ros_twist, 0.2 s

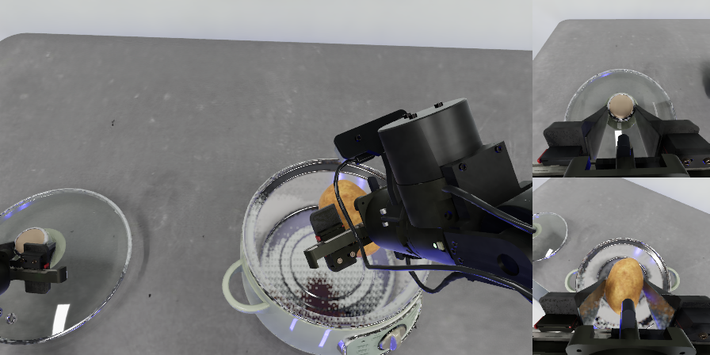R 320 -115 201, 52 30 -80, 50 -87 0, 59. L 308 292 95, 73 -2 -68, -3 -100 0, 44. Camera 75 -35 606, 58 3 -81, 5 -100 0

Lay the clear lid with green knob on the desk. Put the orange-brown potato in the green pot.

right_twist: {linear: {x: 0.000, y: 0.000, z: 0.000}, angular: {x: 0.00, y: 0.00, z: 0.00}}
right_gripper: {position: 0.036}
left_twist: {linear: {x: 0.000, y: 0.001, z: -0.012}, angular: {x: 0.00, y: 0.00, z: 0.00}}
left_gripper: {position: 0.022}
